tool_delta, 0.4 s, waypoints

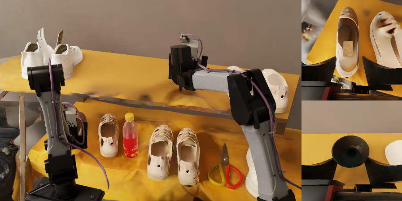R 150 543 1098, 29 19 94, 96 0 -29, 87. L -309 795 988, 0 48 88, 100 -1 0, 87. Camera 827, 0 52 85, 100 0 0

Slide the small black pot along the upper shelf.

R501500497499500500474 L500500500
